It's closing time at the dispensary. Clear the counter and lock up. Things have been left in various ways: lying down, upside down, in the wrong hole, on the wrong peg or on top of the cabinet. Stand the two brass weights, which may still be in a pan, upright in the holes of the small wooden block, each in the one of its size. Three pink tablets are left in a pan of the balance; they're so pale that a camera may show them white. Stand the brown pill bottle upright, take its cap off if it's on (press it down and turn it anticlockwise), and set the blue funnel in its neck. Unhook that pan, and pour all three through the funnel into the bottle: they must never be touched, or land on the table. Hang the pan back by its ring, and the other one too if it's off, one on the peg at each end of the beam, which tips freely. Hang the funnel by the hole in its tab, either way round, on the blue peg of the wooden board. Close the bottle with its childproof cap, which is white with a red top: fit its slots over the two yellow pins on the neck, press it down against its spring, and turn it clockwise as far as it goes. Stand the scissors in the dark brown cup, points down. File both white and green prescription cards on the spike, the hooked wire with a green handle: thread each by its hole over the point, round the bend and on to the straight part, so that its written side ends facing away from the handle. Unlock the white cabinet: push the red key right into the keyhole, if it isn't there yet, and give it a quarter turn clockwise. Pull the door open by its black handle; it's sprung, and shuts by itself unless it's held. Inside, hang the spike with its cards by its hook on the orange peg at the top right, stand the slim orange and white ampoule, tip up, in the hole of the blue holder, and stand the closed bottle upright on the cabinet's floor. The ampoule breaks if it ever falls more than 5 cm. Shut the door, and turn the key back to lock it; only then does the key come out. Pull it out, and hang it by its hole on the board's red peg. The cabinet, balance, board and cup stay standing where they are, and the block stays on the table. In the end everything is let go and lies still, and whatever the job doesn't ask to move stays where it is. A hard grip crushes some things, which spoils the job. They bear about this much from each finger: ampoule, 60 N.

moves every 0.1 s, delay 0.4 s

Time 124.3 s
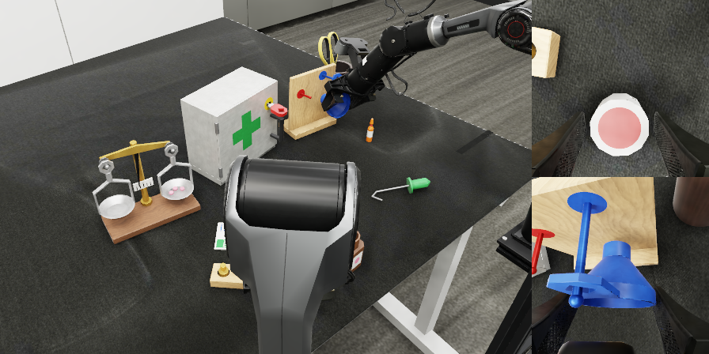C540 R539650496456584533584525549070 L508668372497596527599500510061

R501499495
R499500496
R498500497
R498500498
R499500499
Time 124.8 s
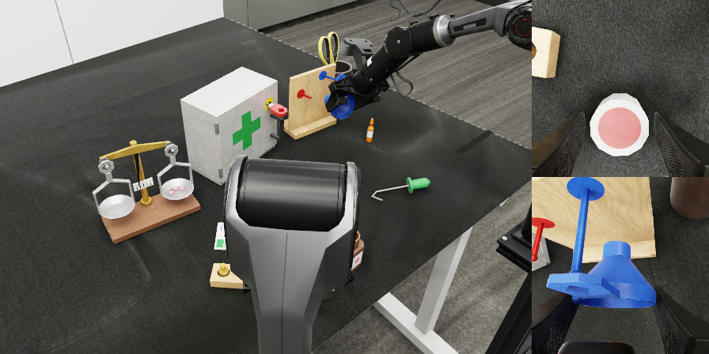C540 R541650494456584533584525548070 L508668372497596527599500510061

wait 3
R505497489499500500490 L502485496
R512494479498501500490 L505471492500499499500
R511495481 L505472493
R510494475496503501490 L506474493
R510493469493505501490 L506475494501501498500
R511492461490506501490 L507472493501502498500
